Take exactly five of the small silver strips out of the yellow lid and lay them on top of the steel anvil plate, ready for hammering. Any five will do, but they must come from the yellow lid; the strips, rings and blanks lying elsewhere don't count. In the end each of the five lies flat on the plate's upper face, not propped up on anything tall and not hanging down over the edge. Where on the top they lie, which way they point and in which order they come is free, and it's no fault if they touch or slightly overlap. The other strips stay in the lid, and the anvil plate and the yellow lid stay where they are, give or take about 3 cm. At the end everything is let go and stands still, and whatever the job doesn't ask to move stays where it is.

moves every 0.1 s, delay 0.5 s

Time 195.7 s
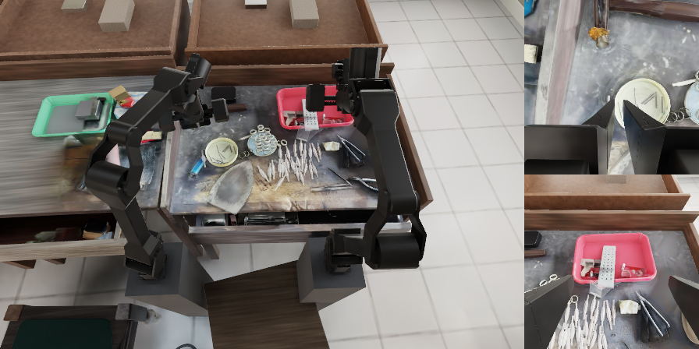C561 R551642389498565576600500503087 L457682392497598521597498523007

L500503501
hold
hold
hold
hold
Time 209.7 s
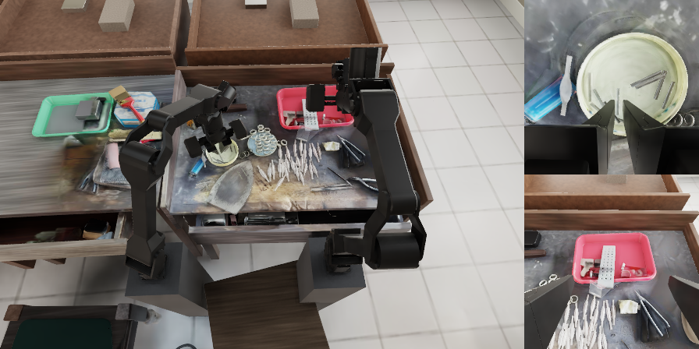C561 R551642389498565576600500503087 L467702385501600500590499544007

L499510499
L500507500
L500504500
L499503500
L500501500500500501492
L500501499499500501492
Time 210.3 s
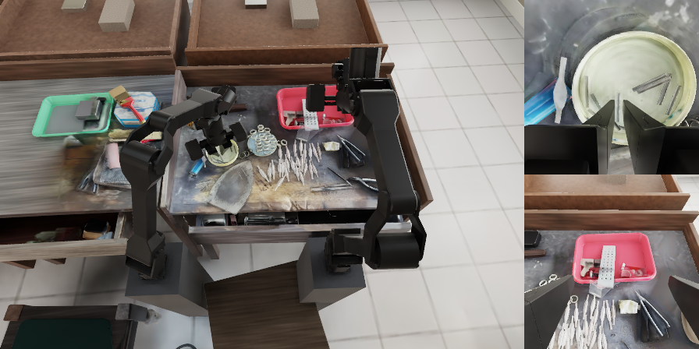C561 R551642389498565576600500503087 L467707385501600501590498544007

hold
hold
hold
L500496499
L500490500
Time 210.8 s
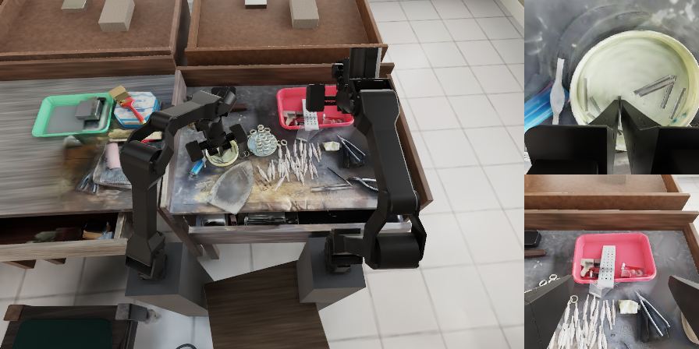C561 R551642389498565576600500503087 L467707385501600501590499543001

L500484501
L500482500
L500488501
L500496500
hold
